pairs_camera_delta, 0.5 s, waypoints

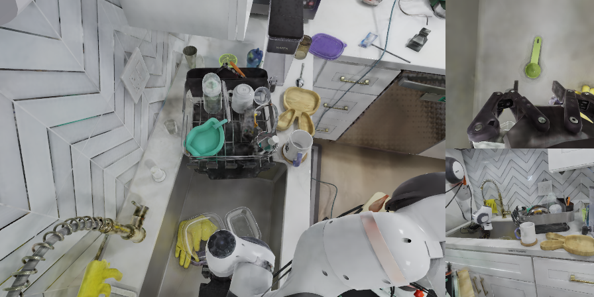R 4 466 778, 2 69 72, -99 -8 10, 66. Camera 765, 0 -45 -89

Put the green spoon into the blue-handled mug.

position x=-2 y=+6 z=+3 rotation rx=+2.3 ry=+1.9 rz=+10.1 grip=+1
